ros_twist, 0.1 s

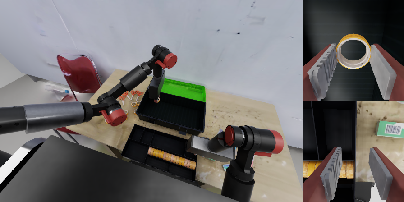R 318 -131 83, 14 0 -99, 0 -100 0, 29. L 555 136 105, 0 0 -100, 100 -1 0, 33. Base. Head 18 52. Camera 106 18 660, 59 20 -78, 30 -95 -1

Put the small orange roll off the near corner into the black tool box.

right_twist: {linear: {x: 0.000, y: 0.000, z: 0.000}, angular: {x: 0.00, y: 0.00, z: 0.00}}
right_gripper: {position: 0.028}
left_twist: {linear: {x: 0.013, y: -0.006, z: -0.018}, angular: {x: -0.03, y: -0.04, z: 0.02}}
left_gripper: {position: 0.000}
cmd_vel: {linear: {x: 0.000, y: 0.000}, angular: {z: 0.00}}
head: {pan: 0.00, tilt: 0.00}
